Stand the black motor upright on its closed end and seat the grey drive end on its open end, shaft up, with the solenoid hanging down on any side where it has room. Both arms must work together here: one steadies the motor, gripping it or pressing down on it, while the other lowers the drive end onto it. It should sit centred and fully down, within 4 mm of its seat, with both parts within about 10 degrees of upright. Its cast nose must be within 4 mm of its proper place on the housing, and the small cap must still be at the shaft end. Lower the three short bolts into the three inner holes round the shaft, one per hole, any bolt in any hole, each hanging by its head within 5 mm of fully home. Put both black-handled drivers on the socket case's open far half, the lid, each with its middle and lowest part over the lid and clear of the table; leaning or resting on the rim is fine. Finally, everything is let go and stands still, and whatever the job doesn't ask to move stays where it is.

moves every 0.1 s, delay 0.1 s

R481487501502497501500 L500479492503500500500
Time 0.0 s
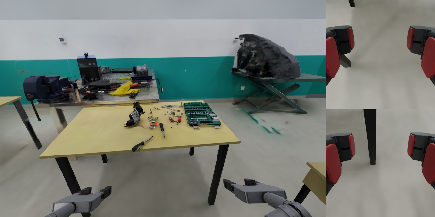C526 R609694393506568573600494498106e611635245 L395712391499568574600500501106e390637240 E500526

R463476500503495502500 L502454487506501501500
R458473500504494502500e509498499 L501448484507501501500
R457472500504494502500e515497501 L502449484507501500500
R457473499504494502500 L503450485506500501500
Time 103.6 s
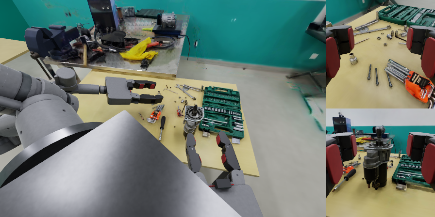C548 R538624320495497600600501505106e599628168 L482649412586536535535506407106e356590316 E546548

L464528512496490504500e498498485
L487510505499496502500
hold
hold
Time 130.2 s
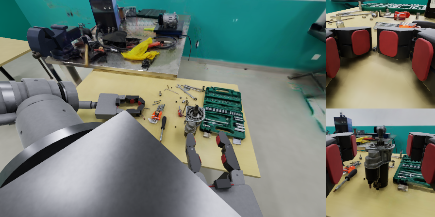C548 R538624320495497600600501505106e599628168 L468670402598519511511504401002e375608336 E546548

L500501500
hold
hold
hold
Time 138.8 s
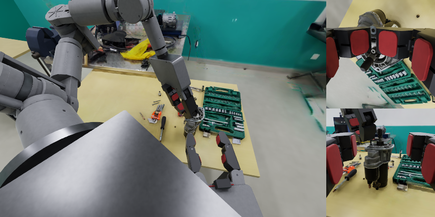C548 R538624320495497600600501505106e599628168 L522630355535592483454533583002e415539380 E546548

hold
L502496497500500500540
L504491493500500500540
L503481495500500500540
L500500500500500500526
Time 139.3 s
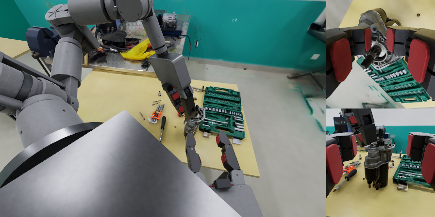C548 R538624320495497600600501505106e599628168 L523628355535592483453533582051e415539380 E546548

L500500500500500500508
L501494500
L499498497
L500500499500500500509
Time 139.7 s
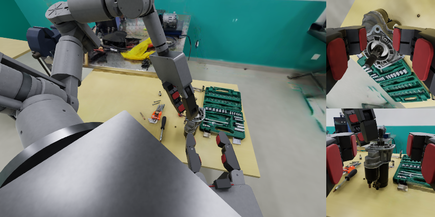C548 R538624320495497600600501505106e599628168 L523627355535592483454533582065e417537380 E546548

hold
hold
L499500500500500500506
L500500500500500500506
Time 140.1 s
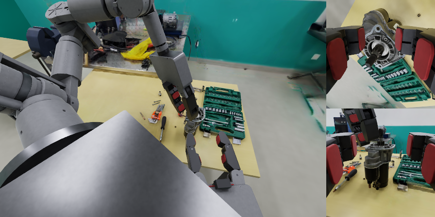C548 R538624320495497600600501505106e599628168 L523627355535592483454533582069e417537380 E546548

hold
hold
L500500500500500500508
hold
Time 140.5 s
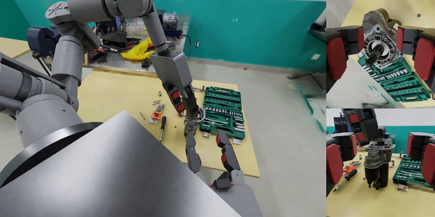C548 R538624320495497600600501505106e599628168 L523627354535592483454533582071e416537380 E546548

hold
hold
L500500500500500500506
hold
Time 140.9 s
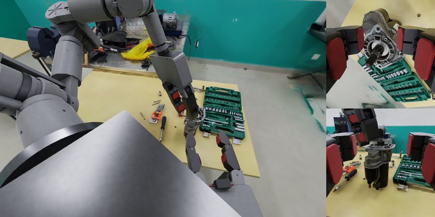C548 R538624320495497600600501505106e599628168 L523627354535592483454533582070e416537380 E546548

hold
L500500500500500500507
hold
hold
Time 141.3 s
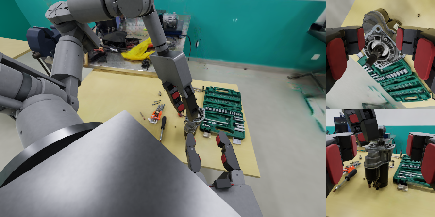C548 R538624320495497600600501505106e599628168 L523627354535592483454533582067e416537380 E546548

hold
L500500500500500500507
hold
hold
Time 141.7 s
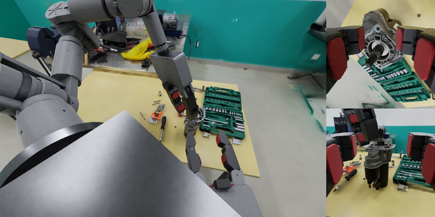C548 R538624320495497600600501505106e599628168 L523627354535592483454533582064e416537380 E546548

L500500500500500500506
hold
hold
hold
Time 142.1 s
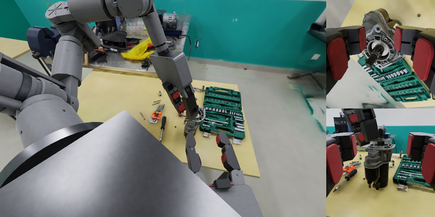C548 R538624320495497600600501505106e599628168 L523627354535592483454533582062e416537380 E546548

L500500500500500500508
hold
hold
L500500500500500500505
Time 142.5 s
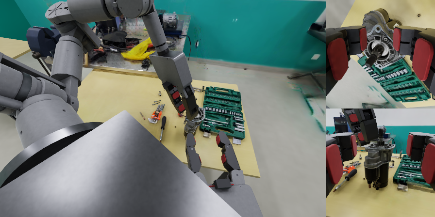C548 R538624320495497600600501505106e599628168 L523627354535592483454533582065e416537380 E546548

hold
hold
hold
L500500500500500500508
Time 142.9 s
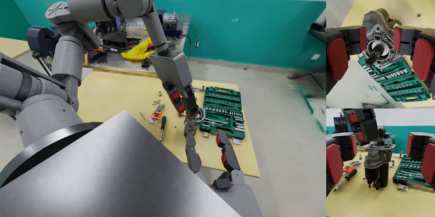C548 R538624320495497600600501505106e599628168 L523627354535592483454533582066e416537380 E546548

hold
hold
L500500500500500500506
hold
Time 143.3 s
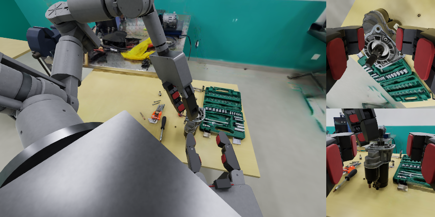C548 R538624320495497600600501505106e599628168 L523627354535592483454533582071e416537380 E546548

hold
hold
L500500500500500500507
hold
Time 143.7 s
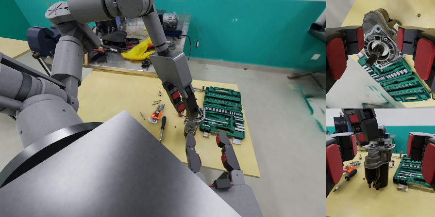C548 R538624320495497600600501505106e599628168 L523627354535592483454533582071e416537380 E546548

hold
L500500500500500500506
L500500500
hold
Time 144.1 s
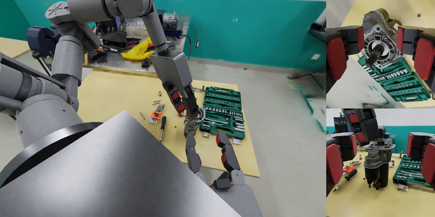C548 R538624320495497600600501505106e599628168 L523627354535592483454533582068e416537380 E546548

hold
L500500500500500500506
hold
hold
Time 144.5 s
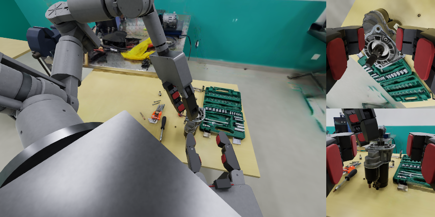C548 R538624320495497600600501505106e599628168 L523627354535592483454533582064e416537380 E546548

L500499500500500500506
hold
hold
hold
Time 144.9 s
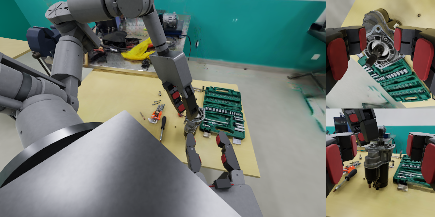C548 R538624320495497600600501505106e599628168 L523627354535592483454533582062e416537380 E546548

L500500500500500500507
hold
hold
L500500500500500500509
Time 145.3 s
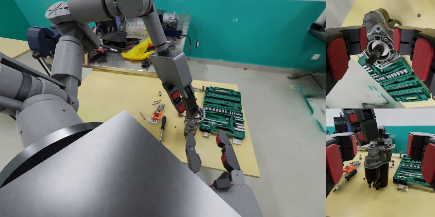C548 R538624320495497600600501505106e599628168 L523627354535592483454533582059e416537380 E546548

hold
hold
L500500500500500500505
L499500500500500500506
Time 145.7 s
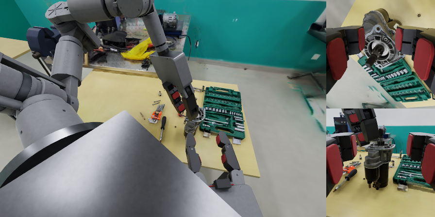C548 R538624320495497600600501505106e599628168 L523627354535592483454533582069e416537380 E546548

hold
hold
L500500500500500500508
L500489500
